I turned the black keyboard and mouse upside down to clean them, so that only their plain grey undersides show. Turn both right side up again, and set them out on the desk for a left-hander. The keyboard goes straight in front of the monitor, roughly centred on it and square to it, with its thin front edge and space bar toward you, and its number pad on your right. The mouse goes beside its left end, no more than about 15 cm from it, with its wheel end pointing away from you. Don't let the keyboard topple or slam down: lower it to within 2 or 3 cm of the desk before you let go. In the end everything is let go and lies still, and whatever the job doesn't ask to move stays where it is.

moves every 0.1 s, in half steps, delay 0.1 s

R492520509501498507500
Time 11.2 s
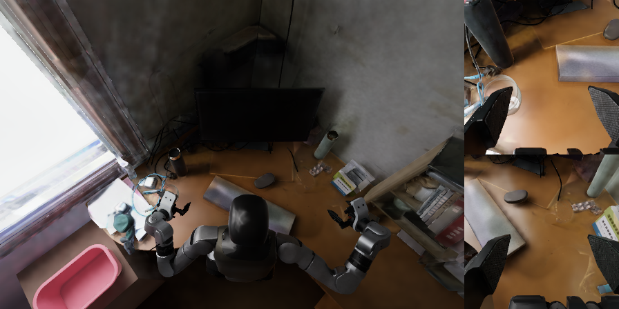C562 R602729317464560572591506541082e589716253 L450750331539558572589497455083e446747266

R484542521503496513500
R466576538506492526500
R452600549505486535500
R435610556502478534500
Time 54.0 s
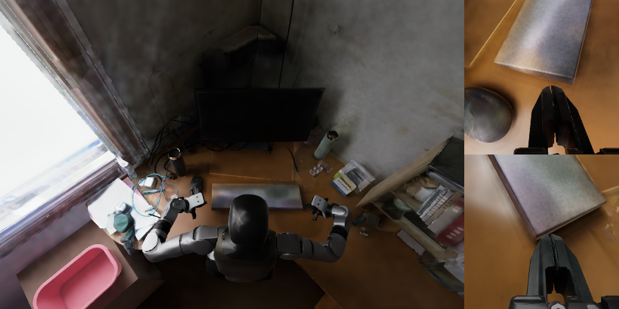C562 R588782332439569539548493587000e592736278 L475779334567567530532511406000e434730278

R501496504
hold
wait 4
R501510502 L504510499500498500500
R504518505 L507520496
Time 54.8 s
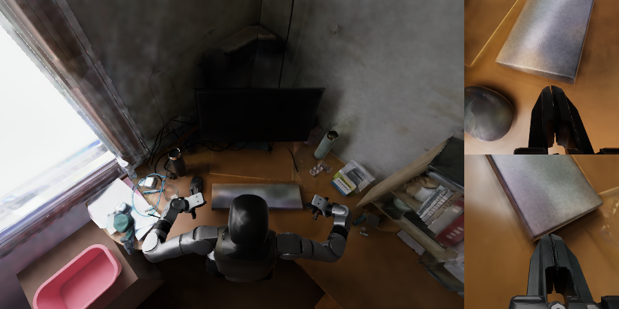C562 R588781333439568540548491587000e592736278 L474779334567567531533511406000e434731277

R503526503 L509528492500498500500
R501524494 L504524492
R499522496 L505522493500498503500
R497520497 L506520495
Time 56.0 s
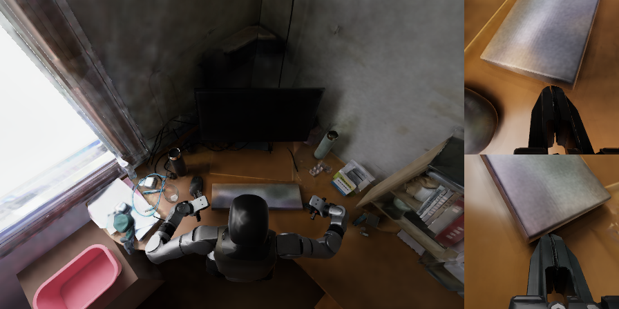C562 R588787334440568541549491587000e590740281 L478786333566567535537511408000e436735277

R487504497 L511502494
R486504499 L512502493
R483504498 L515500493
R482504500 L516498492
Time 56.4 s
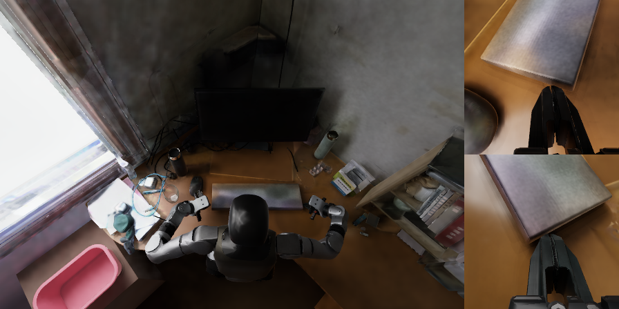C562 R588787334441569541550491586000e591738281 L478786334565568535538512408000e436735277

R479504499500496503500 L518498490
R479504499501494504500 L518498490
R476504499501494504500 L521496491500506497500
R473504499499494506500 L524496491502506496500
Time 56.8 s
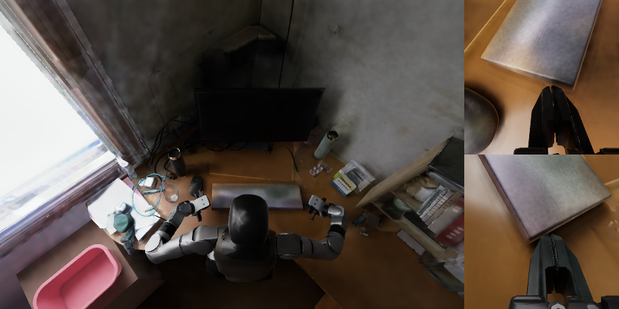C562 R588787334442570542551490586000e592737280 L479786334563569535538512408000e436734277

R470502498499494506500 L525494490501506494500
R469504497501492507500 L528492490501506494500
R467504498501492507500 L530490489501506494500
R467504498501490507500 L530490489501506492500
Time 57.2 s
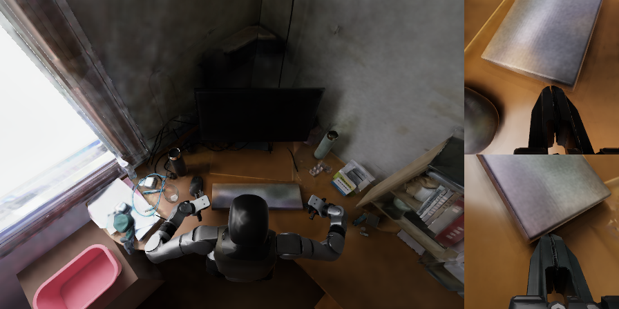C562 R588787334444571542552490585000e592737279 L479786334562570536539513409000e435734277

R467504498502490509500 L530490489501506492500
R466504497502490509500 L529490492502508490500
R467504498502490509500 L530492489502508490500
R467504498502490509500 L528490490501508489500
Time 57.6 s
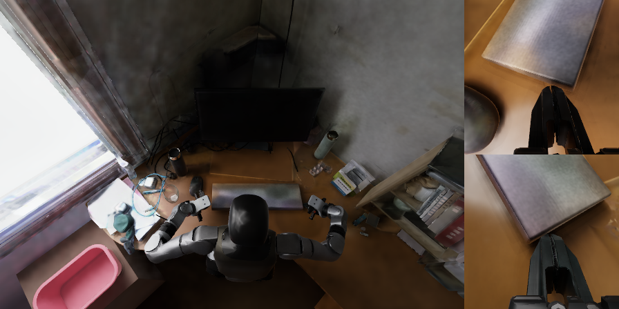C562 R588787334444571543552490585000e592737279 L479786334561571536539513409000e435734277

R467504498502490509500 L528490490502508490500
R467504498502490509500 L528492490502508490500
R467504498502490509500 L529490492502508490500
R467504498502490509500 L529490492501508489500
R476502499502490509500 L522492492501508489500
R485502497502490509500 L515494493501508489500
R492500499502490509500 L509496495502508490500
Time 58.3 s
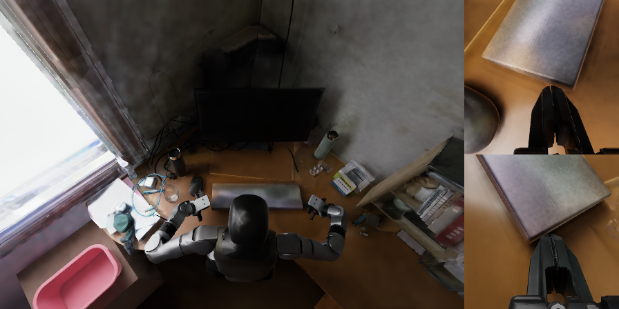C562 R588787334443570542551490585000e592737280 L479786334562570536539513409000e435734277

R496500498501492507500 L505498496501508492500
R500502497500494503500 L501504494499506496500
R504504499 L496508495
R507508499 L492512496
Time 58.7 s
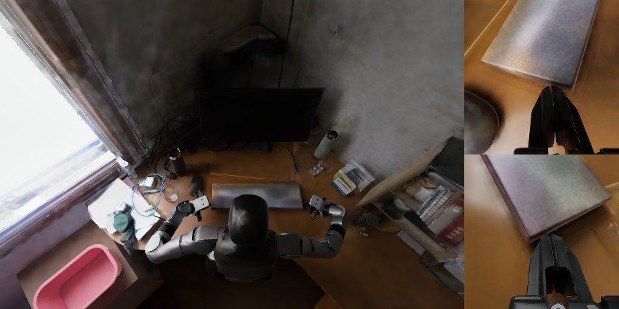C562 R588787335440569541549491587000e591738282 L479785333565567535537512408000e436735277

R505510496 L495510497
R498510491 L502508496
R492510491 L507504496
R488508495 L512502496
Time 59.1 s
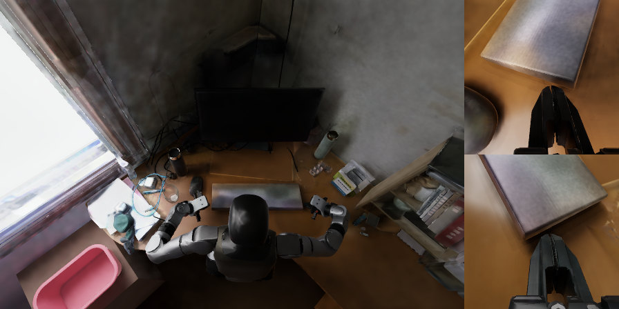C562 R589787335440568541549491587000e591739283 L478786334566567535537511408000e436735277

R489504499 L512502493
R489504496 L513500494
R489504496 L515498493
R487504497 L516496492
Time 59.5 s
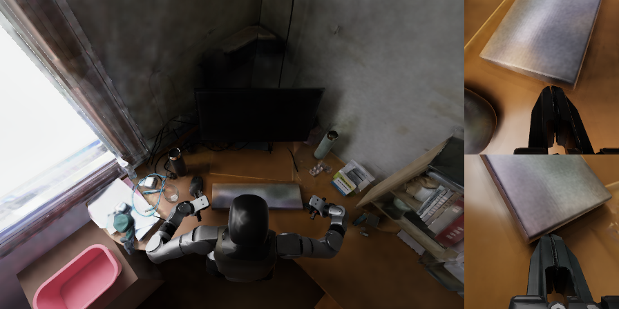C562 R588787334440569542549490587000e591738282 L478787334565568535538511408000e436736277

R486504499 L516496492
R485504497 L518494493503506497500
R482504497500494503500 L519494492502506496500
R479504496500494503500 L524492491502506496500
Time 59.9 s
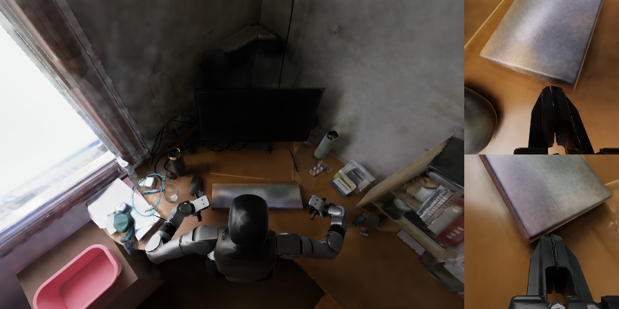C562 R588787334442570542550490586000e591738281 L478787334563569536539512409000e436735277

R476504496498494504500 L525490490502506496500
R475504497499494506500 L528488490502508496500
R472504497499494506500 L530486489501508494500
R471504496501492507500e500496497 L532486489502510493500
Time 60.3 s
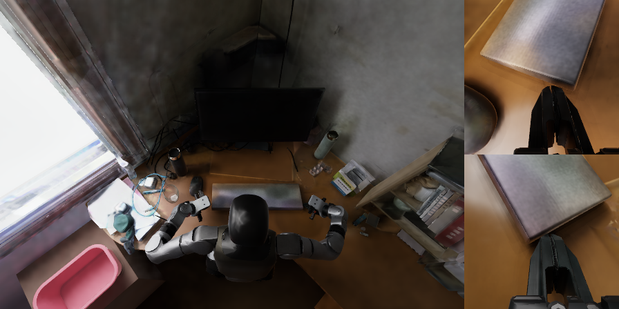C562 R588787334443570542551490586000e592737280 L478787334561570537540512409000e436735277

R471504496501492507500 L531486490502510490500
R471504496501490507500 L531486490502510490500
R471504496501490507500 L530486489502510490500
R471504496501490507500 L531486490502510490500
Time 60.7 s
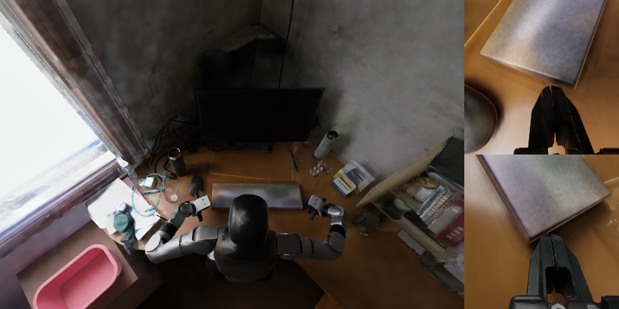C562 R588787334444571543552490585000e592736279 L478787334560571537541513409000e436735277

R472502497501490507500 L531486490502512490500
R472502497501490507500 L531486490502512490500
R471504496501490507500 L530486489502512490500
R472502497501490507500 L531486490502510490500
R471498496502490509500 L530482489504512489500
R468494495502490509500 L528478490505512488500
R465486492505490509500 L526470491507512486500
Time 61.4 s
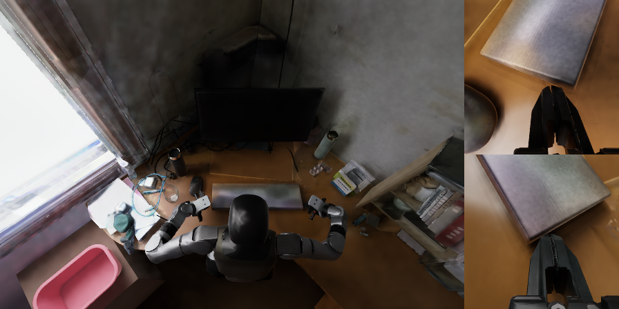C562 R588787334444571543552490585000e592736279 L478787334560571537541513410000e436734277

R462478492510488510500 L528464493510514487500
R460466492514488511500 L525452495513514484500
R457454491520486512500 L525442495519516482500
R453440490526486513500 L522432498523518481500
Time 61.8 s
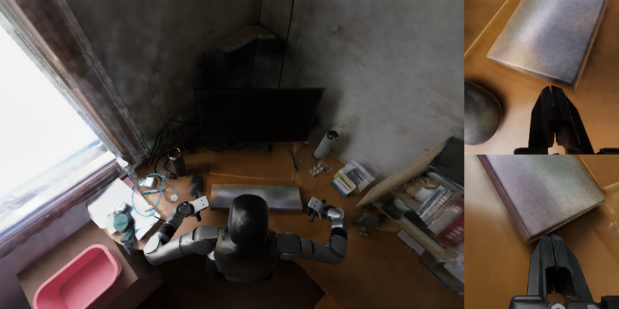C562 R586785332443569545552488585000e593733275 L477784333561569539540515410000e435733275

R448432491531484513500 L520424499528520480500
R444422489536484512500 L516418500530520480500
R443416487539484512500 L514414499533518481500
R443410487540484511500 L513412497534520482500
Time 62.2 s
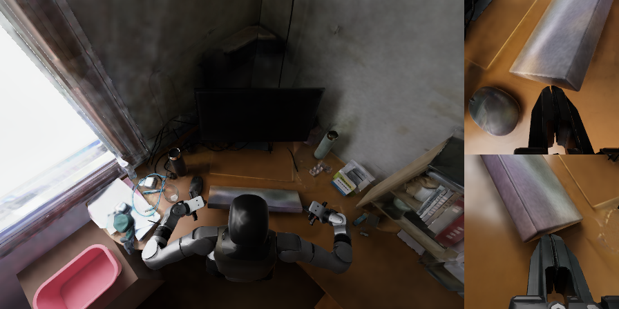C562 R583776328441562552552479583000e594726268 L474775334565561545539524411000e435730271

R444406492542484510500 L515412496533520483500
R447412495540484508500 L518420493530520486500
R451418496536484507500e489488468 L519430492525520487500
R456440500507498525500e494486479 L527450488494504474500
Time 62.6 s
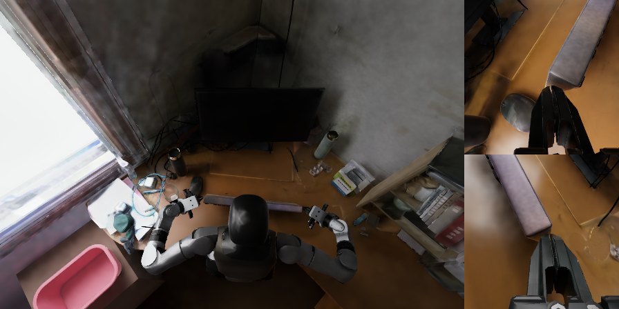C562 R580765325441553561553468579000e593719262 L471765336568551552539535415000e436729267

R463460499479512543500 L531464485466490458500
R467476498457522558500 L536478484445480449500e497484500
R467478498454526564500 L535476487442476444500e497486503
R467478498452526565500 L535478487439476444500
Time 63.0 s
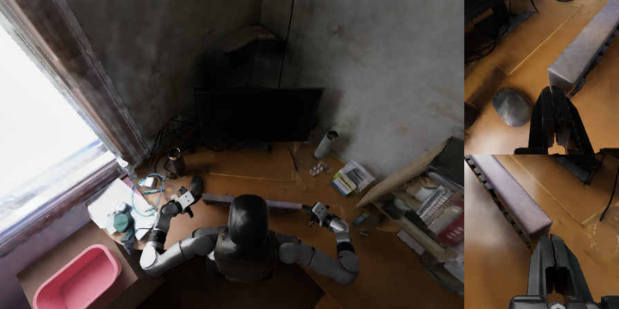C562 R579761325441549564570493571000e593714260 L470762336568549554558508419000e436726266

R467480498452526565500 L536480484436476444500
R469480497470512545500 L537480485461490459500
R469480497490498526500 L536480484484504474500
R469482497503488513500 L536480484499514486500
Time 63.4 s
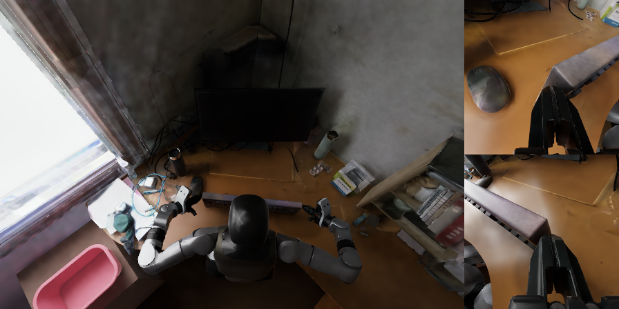C562 R579761326441549564580530551000e593710262 L470762336568549554571471436000e435723268

R467484494503486510500 L534480485500516487500
R468484493503484510500 L534482485503516487500
R468486493503484510500 L536482484503516487500
R468484493505484509500 L534482485503516487500
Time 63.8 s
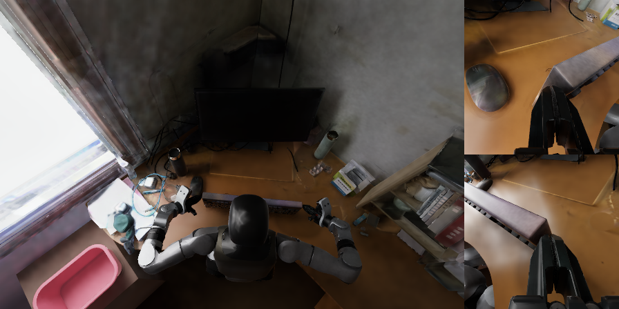C562 R579761326441548565581531550000e593710262 L470762336568549554572470437000e435723268

R468486493505484509500 L536482484503516487500
R470486491505484509500 L536482484503516487500
R468486493505484509500 L536482484503516487500
R470486491505484509500 L536482484501518489500
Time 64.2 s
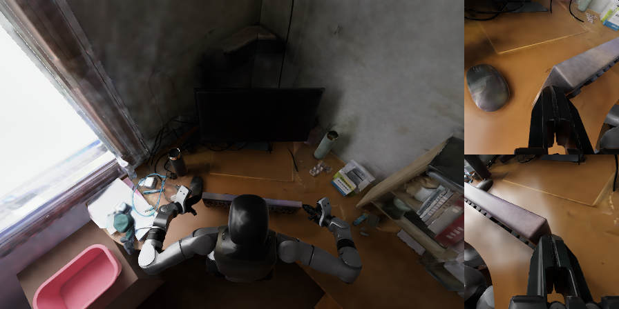C562 R579761326441548565580531551000e593710262 L470762336568549555572470438000e435723267

R470486491505484509500 L536482484501518489500
R469494500504484507500 L538490492503518487500
R471502508504484507500 L537498501503518487500
R471502516503484510500 L538498508501518489500
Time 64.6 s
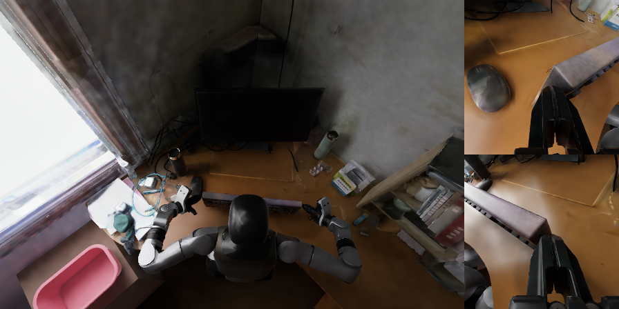C562 R579761327441548565581531551000e593710263 L470762337568549555572470438000e435724269

R474500516503484510500 L539496510501518489500
R474498516500486510500 L537494511501518489500
R475498513500486510500 L538492508500516487500
R475498513501486507500 L536490509501516489500
